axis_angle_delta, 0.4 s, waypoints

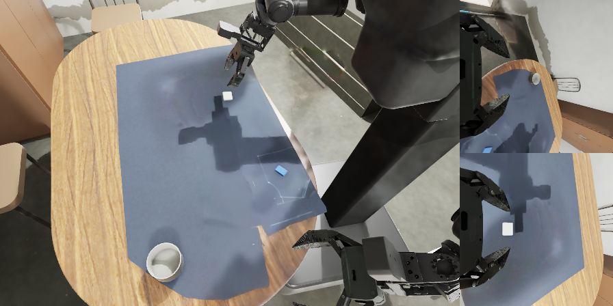R 266 -408 79, 48 -3 -88, -6 -100 0, 95. L 264 321 200, 76 -25 -60, -30 -95 1, 95. Camera 390 397 749, -10 -57 -82, -99 17 1

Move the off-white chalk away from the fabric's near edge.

right position: -0.8 0.0 -2.9; rotation: 0.03 -0.93 0.36 0.5; gripper: 8.0
left position: -1.9 -4.9 -2.2; rotation: 0.27 0.31 -0.91 5.9; gripper: 8.7
